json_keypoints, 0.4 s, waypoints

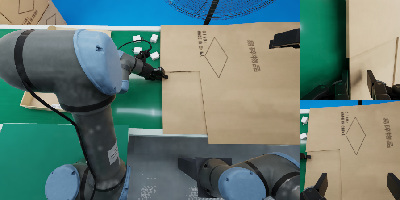R 370 -345 423, 48 -1 -88, -3 -100 -1, 87. L 499 -62 -36, -1 -77 -64, 0 -64 77, 31. Camera 109 4 760, 31 1 -95, 2 -100 -1
{"right": {"points": [312.8, -343.6, 528.7, 371.5, -291.0, 423.5, 368.5, -398.4, 422.9]}, "left": {"points": [499.8, 29.8, 40.6, 498.7, -78.7, -16.7, 498.6, -46.3, -55.6]}}

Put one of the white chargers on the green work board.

{"left": {"points": [507.7, 67.9, 65.8, 507.4, -40.4, 8.4, 507.4, -8.4, -30.2]}}
